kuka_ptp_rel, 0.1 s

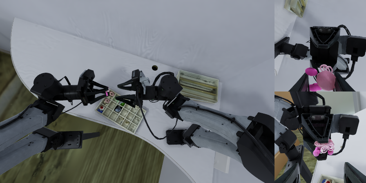R joints 42 78 24 48 -45 14, 182 14 200, 5 100 -8, 95 -8 -31, 54. L joints -22 68 15 47 65 -105, 187 72 195, 5 -100 -4, 36 -2 93, 30. Camera 43 -16 668, 29 -8 -95, -2 -100 7

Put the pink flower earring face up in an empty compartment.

R: PTP_REL {A1 0.13, A2 1.24, A3 0.38, A4 1.52, A5 -0.39, A6 0.27}
R: GRIP(54.0)
L: PTP_REL {A1 0.09, A2 -0.28, A3 0.09, A4 -0.86, A5 0.15, A6 0.53}
L: GRIP(26.1)
